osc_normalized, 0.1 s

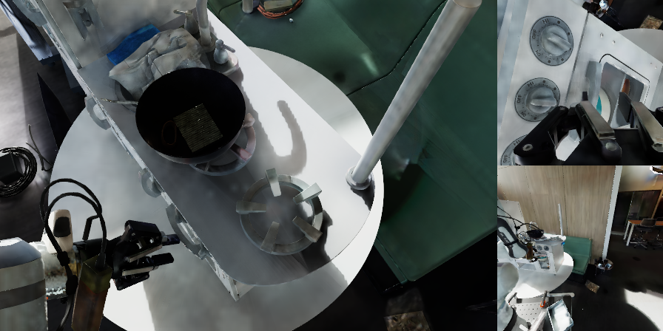R 524 51 124, 72 -41 -56, -64 -11 -76, 44. Camera 487 -178 805, 34 30 -89, 64 -77 -1

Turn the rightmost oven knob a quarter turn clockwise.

[-0.015, -0.014, 0.022, -0.099, 0.007, 0.061, -0.01]
